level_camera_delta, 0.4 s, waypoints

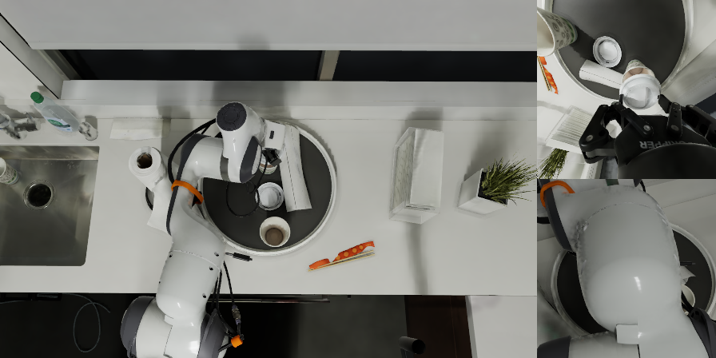R -4 1194 449, 24 96 15, -53 0 84, 77. Camera 1389, 0 96 28, 100 0 0

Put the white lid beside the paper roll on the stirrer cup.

R498510501500500500459
